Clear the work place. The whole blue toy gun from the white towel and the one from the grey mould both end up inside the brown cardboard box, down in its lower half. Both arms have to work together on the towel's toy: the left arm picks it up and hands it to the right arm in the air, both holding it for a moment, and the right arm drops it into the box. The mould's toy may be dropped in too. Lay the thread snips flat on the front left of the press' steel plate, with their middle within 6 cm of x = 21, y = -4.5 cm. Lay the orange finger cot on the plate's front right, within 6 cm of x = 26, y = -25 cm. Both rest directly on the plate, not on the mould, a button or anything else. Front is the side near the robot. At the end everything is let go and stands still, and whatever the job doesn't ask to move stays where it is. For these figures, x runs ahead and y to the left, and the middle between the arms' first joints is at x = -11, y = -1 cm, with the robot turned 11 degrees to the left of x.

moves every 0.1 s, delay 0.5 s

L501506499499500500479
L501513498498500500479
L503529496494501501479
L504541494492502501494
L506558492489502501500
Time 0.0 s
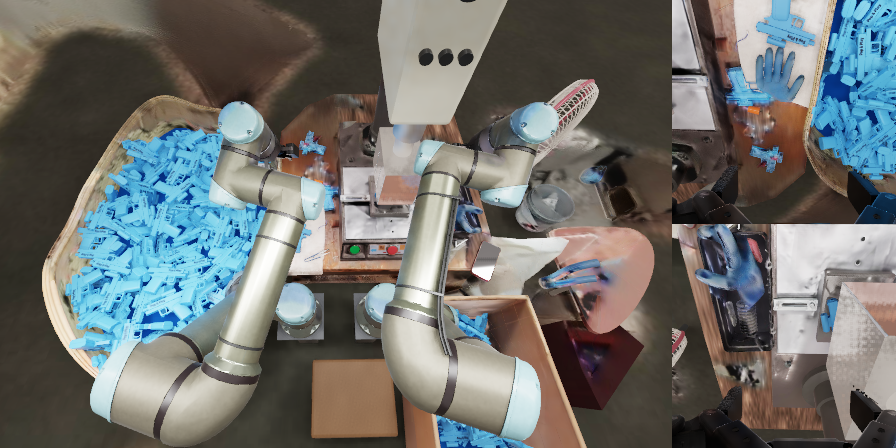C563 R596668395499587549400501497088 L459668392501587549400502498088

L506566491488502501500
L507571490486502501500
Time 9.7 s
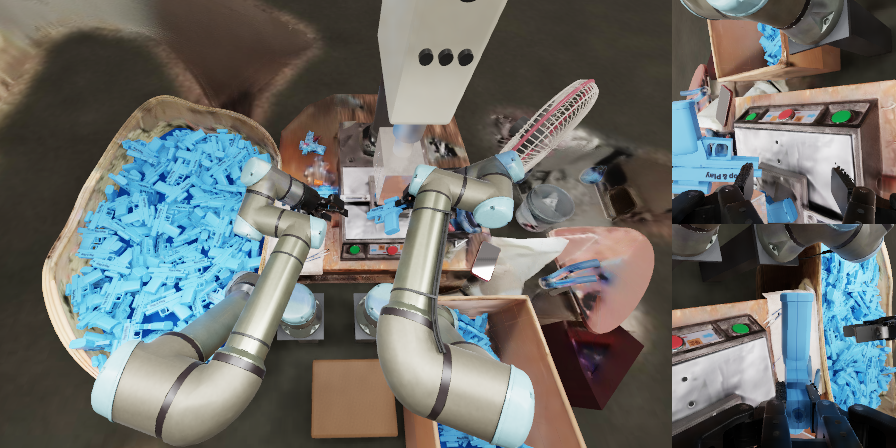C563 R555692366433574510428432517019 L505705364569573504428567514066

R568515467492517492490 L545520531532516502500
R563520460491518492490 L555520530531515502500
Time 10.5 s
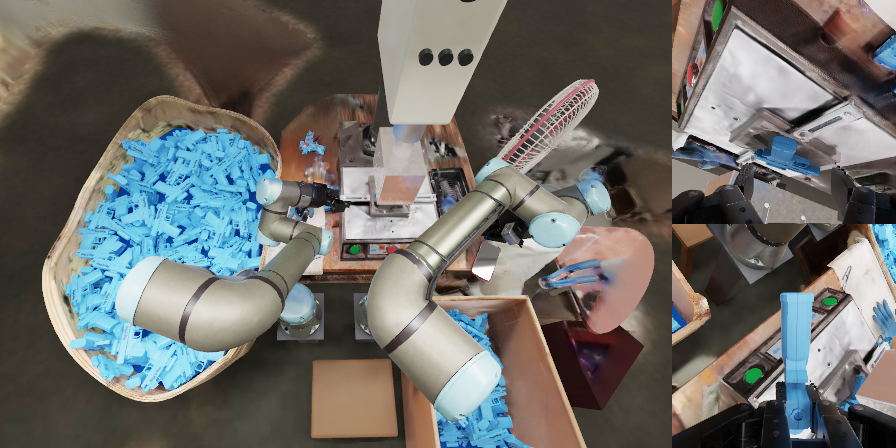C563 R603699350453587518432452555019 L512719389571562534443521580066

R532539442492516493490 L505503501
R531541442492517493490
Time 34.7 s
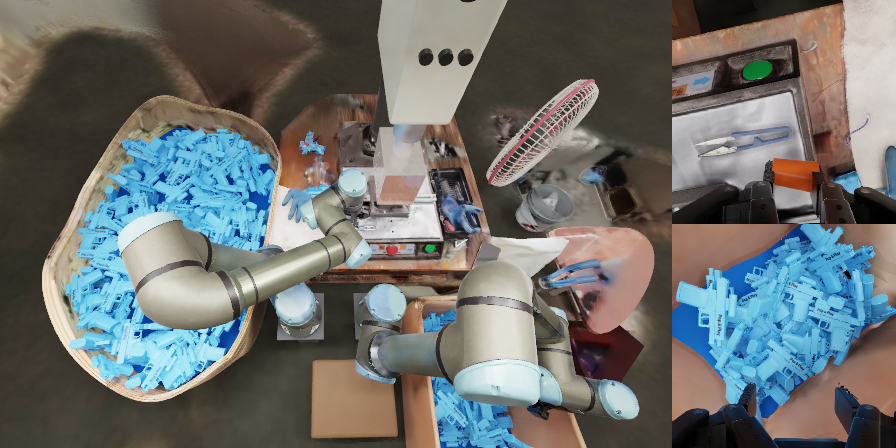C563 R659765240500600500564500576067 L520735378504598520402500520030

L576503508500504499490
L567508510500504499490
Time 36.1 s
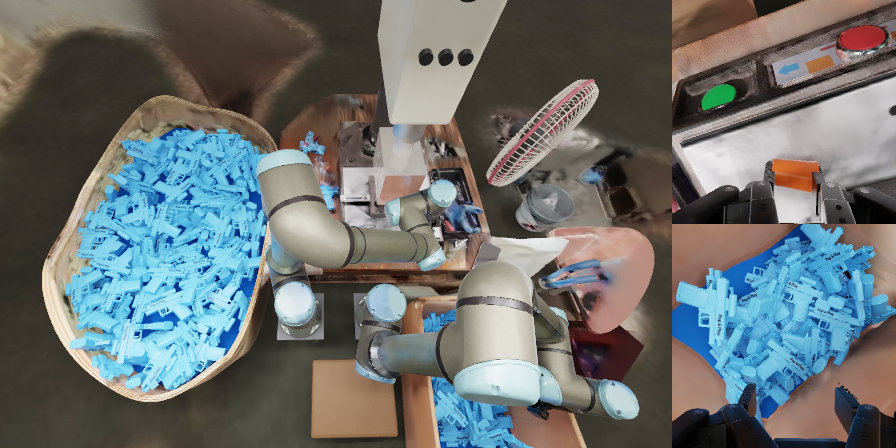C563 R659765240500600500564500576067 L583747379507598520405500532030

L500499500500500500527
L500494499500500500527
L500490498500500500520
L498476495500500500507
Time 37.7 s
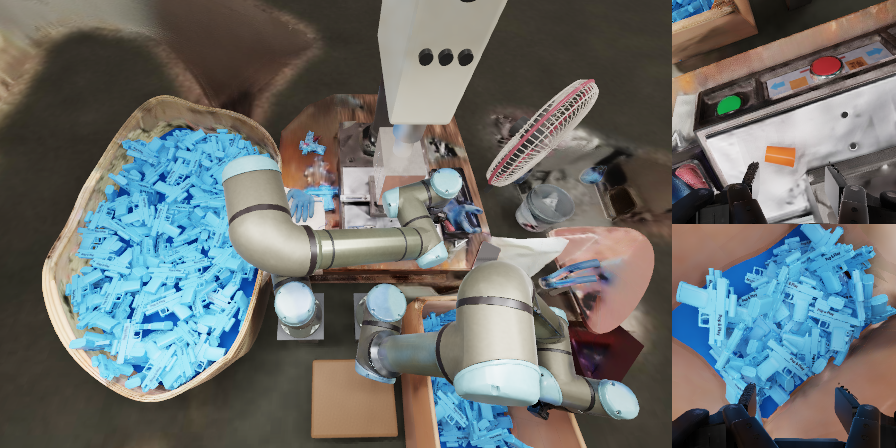C563 R659765240500600500564500576067 L577728374506598519405500532056

hold
hold
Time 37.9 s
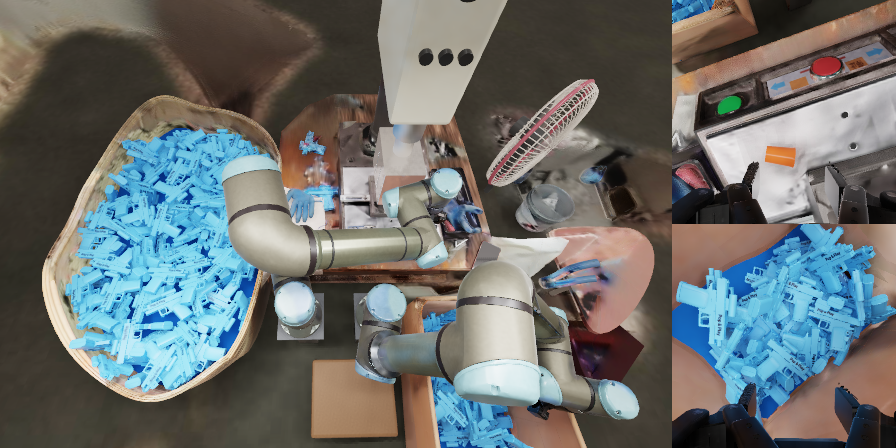C563 R659765240500600500564500576067 L577728373506598519405500532056

hold
hold
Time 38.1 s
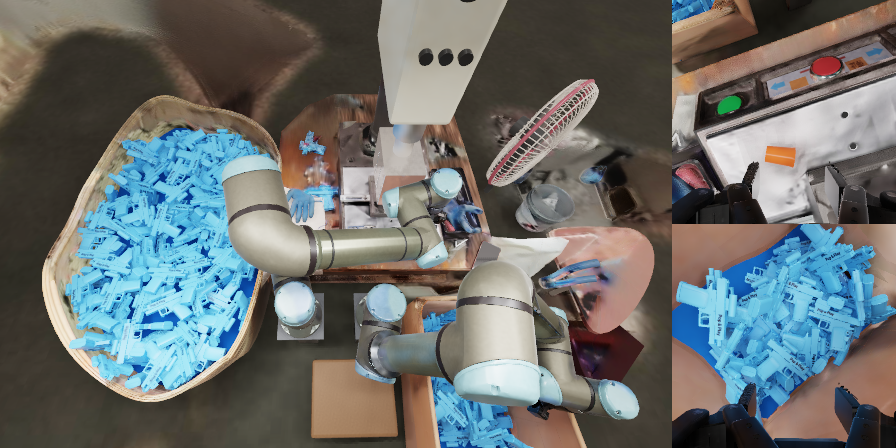C563 R659765240500600500564500576067 L577728373506598519405500532056

hold
hold
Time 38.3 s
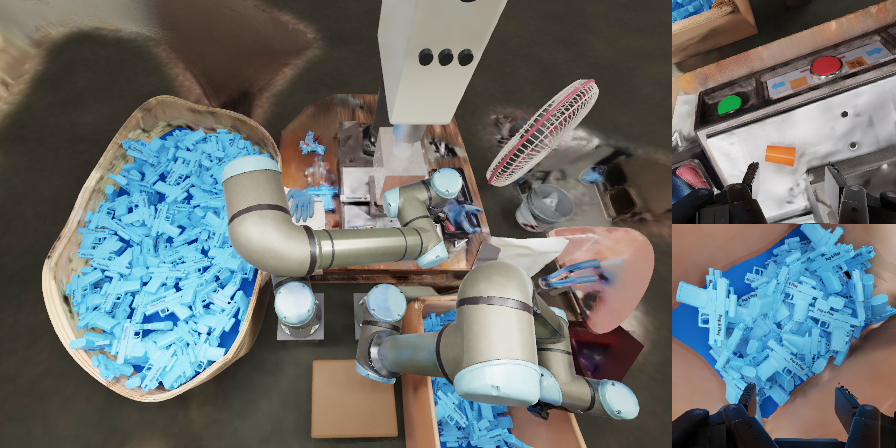C563 R659765240500600500564500576067 L577728374506598519405500532056

hold
hold
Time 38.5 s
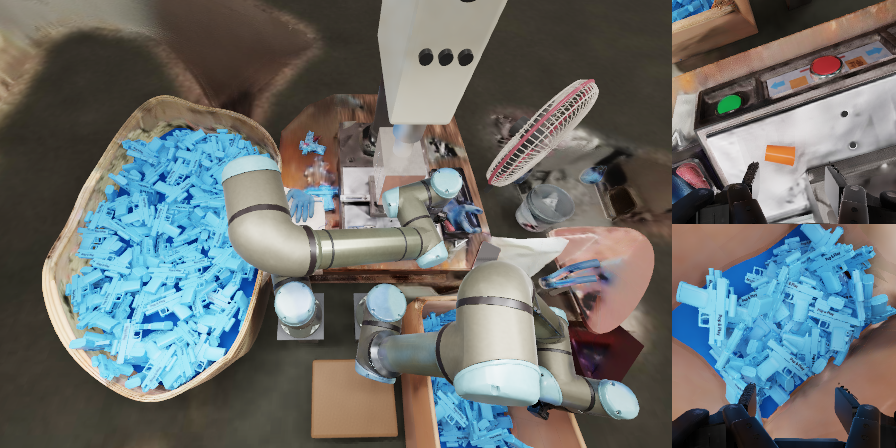C563 R659765240500600500564500576067 L577727374506598519405500532056

done
